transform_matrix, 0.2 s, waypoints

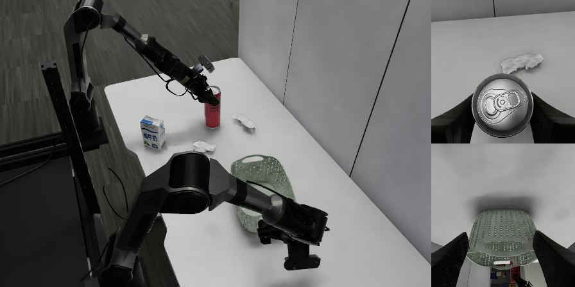R 375 -326 100, 12 55 -83, -98 19 -1, 79. L 407 228 118, 66 -4 -75, -5 -100 0, 56. Camera 20 -824 912, 26 70 -67, 93 -36 0
right matrix: -0.153 -0.981 0.115 0.375 -0.812 0.191 0.551 -0.326 -0.563 -0.009 -0.826 0.100; gripper: 0.079
left matrix: 0.748 -0.054 0.661 0.407 -0.040 -0.999 -0.036 0.228 0.662 0.000 -0.750 0.118; gripper: 0.056

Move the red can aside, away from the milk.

right matrix: -0.152 -0.982 0.115 0.375 -0.812 0.191 0.551 -0.326 -0.563 -0.009 -0.826 0.100
left matrix: 0.743 -0.045 0.668 0.410 -0.034 -0.999 -0.029 0.227 0.669 -0.001 -0.744 0.143; gripper: 0.038
